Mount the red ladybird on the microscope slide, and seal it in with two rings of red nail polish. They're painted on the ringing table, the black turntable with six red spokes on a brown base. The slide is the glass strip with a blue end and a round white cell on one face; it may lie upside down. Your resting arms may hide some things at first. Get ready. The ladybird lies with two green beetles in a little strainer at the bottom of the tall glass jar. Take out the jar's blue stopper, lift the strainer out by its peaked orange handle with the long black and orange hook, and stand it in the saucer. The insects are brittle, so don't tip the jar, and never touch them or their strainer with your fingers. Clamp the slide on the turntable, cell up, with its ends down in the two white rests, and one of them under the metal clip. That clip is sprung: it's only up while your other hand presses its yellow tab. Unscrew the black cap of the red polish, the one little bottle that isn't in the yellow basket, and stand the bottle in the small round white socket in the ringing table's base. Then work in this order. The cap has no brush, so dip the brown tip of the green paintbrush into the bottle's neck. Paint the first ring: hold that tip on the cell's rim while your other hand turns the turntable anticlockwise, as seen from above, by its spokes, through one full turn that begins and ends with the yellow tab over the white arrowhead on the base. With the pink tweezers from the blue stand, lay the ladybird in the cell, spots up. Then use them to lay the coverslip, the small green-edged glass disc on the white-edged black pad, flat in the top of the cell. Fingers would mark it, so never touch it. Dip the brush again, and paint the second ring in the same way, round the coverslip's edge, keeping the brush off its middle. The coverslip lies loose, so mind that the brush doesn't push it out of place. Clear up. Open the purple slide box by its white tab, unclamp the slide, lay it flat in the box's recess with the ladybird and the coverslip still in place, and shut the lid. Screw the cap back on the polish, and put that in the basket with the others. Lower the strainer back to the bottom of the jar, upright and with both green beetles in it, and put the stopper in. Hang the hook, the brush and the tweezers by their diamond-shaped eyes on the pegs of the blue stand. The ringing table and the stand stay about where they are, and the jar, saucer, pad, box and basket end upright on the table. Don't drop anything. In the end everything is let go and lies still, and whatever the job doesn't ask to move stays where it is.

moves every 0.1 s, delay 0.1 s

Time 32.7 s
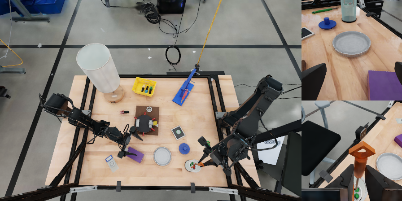C565 R555679252434558451440500580011 L482713274585541466463499407080

R500468500
R500467501
R490475505500495500490
R480482508500489500490
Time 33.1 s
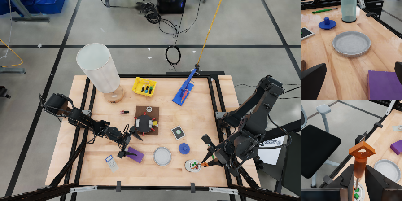C565 R554667253435558451440500580011 L482713274585540466463499407080

R472490509500484501490
R468495511500483501490
R478498507500488501490
R478501507501487501490
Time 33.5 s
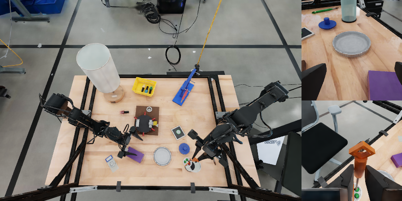C565 R543664256447557437424500565011 L482713274585540466463499407080

R473504508501484500490
R469508509501480501490
R471510507501479501490
R475513506500482501490
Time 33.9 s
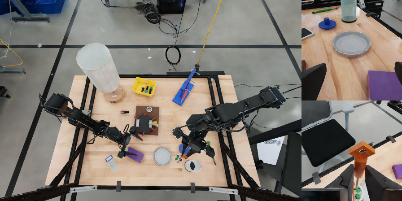C565 R531668260463558428411499545011 L482713274585540466463499407080

R479513505500484501490
R479516504500484500490
R478519505501482500490
R479524504501481501490
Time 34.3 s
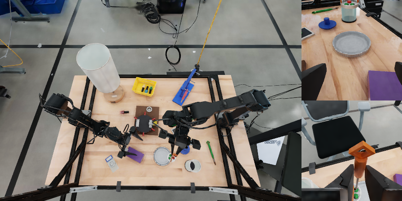C565 R522674262481558421403500523011 L482713274585540466463499407080

R482523504501483501490
R488517503500488500490
R491514502500491500490
R492514501500492501490
